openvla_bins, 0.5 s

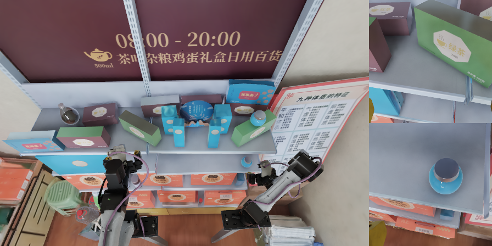R 416 277 1118, -17 -27 95, 97 -19 12, 94. L -264 140 863, -16 -51 84, 98 -18 8, 94. Camera 1244, -2 -56 -83

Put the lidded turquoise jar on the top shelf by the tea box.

131 140 167 139 127 132 255 103 145 124 132 125 124 255
